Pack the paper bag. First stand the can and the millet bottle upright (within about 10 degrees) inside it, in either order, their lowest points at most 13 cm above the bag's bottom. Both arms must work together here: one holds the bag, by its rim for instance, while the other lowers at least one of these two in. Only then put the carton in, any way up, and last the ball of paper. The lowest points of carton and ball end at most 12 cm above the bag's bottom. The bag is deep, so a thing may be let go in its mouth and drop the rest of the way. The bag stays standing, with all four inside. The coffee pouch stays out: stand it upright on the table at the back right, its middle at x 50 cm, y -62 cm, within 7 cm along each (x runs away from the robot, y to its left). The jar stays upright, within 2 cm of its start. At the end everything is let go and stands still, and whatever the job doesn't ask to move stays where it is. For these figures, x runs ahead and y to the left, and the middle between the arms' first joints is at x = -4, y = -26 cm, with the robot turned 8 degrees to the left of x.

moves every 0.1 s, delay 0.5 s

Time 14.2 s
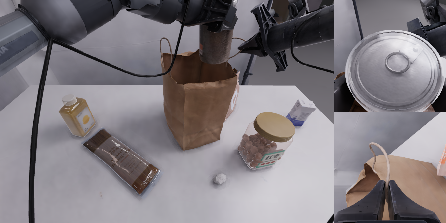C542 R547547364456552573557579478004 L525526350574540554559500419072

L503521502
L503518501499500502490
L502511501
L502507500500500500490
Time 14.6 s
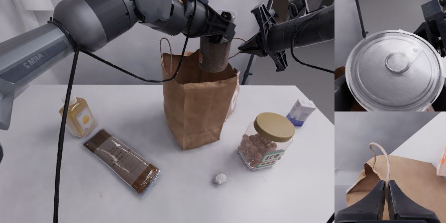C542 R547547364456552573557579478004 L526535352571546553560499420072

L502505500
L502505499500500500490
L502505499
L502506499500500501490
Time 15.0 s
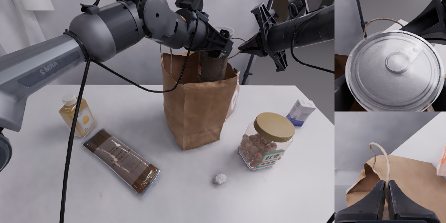C542 R547547364456552573557579478004 L527543353569550552560499420072

L502506499
L501504499
L501502498
L500499499
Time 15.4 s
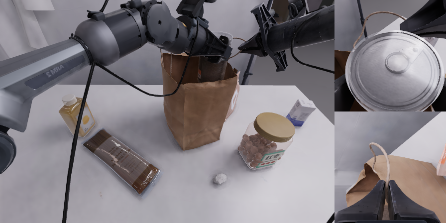C542 R547547364456552573557579478004 L527545353569551551560499420072

L500497498
L500496498
L500496498
L499496499
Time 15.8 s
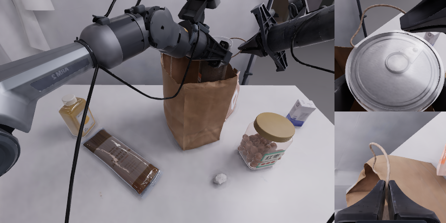C542 R547547364456552573557579478004 L528548353568552551560498420072

L499495499
L499495499
L499495499
L499497499
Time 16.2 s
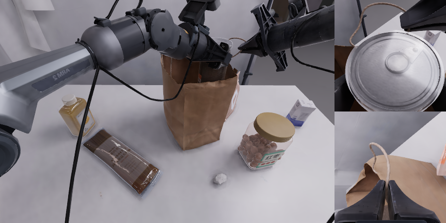C542 R547547364456552573557579478004 L528548353568552551560499420072

hold
hold
hold
hold
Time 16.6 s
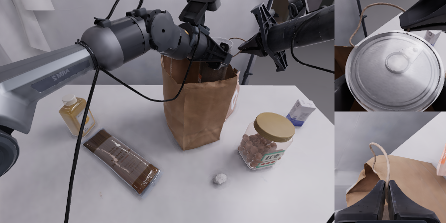C542 R547547364456552573557579478004 L528548353568552551560499420072

L500501500499500500518
L500501500499500500518
L500500500499500500515
L501512500497500503500
L501523501495501505500
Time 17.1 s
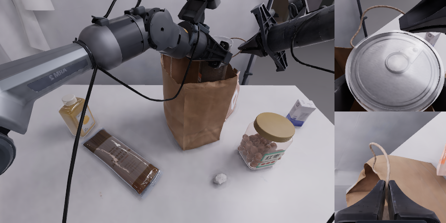C542 R547547364456552573557579478004 L528547353569551552560499420072

L501524502495501505500
L501521501496501505500
L495503497497500503500
L488484491
